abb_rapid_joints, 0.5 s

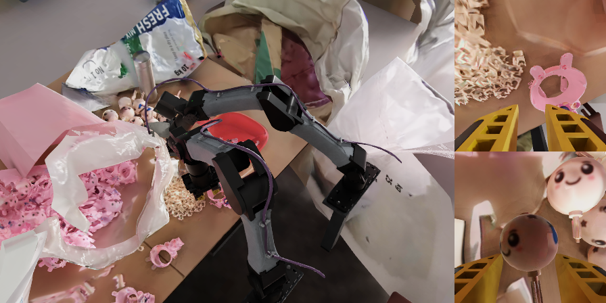R joints 25 145 120 -37 0 -30, 543 30 21, 43 19 -88, 76 -61 24, 54. L joints -16 108 74 -59 8 13, 304 104 56, -10 -12 -99, -47 -87 15, 24. Camera -165 580 1137, 39 -46 -80, -77 -64 0
T_ROB_R: MoveAbsJ [24.8,144.8,119.7,-36.6,0.2,-30.1], vmax, fine, tool0;
T_ROB_R: g_MoveTo 53.9;
T_ROB_L: MoveAbsJ [-15.7,108.0,73.9,-59.4,8.0,12.8], vmax, fine, tool0;
T_ROB_L: g_MoveTo 23.6;

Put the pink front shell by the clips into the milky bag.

T_ROB_R: MoveAbsJ [20.6,138.2,128.5,-58.4,-1.0,-14.3], vmax, fine, tool0;
T_ROB_R: g_MoveTo 53.8;
T_ROB_L: MoveAbsJ [-16.3,109.3,70.7,-53.0,8.5,12.4], vmax, fine, tool0;
T_ROB_L: g_MoveTo 18.9;
